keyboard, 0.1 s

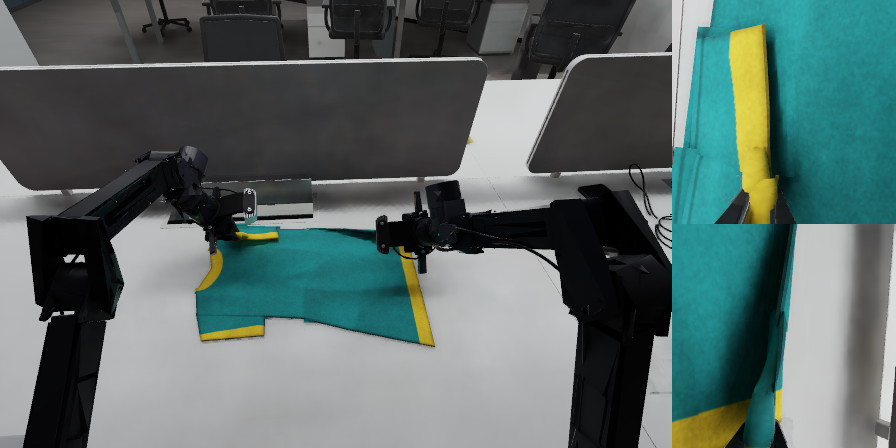R 152 573 572, -32 69 65, -5 -70 71, 12. L -229 575 566, 37 90 23, 13 19 -97, 12. Camera 621, 0 69 72, 100 0 0

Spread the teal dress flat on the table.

R> x12 L> x12
